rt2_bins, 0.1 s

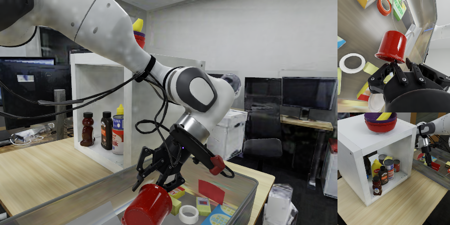R 467 -298 70, -58 33 -74, -44 64 63, 36. Camera 131 -598 360, 81 56 -20, 58 -81 5

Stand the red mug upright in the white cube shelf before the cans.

0 128 128 128 128 128 128 162
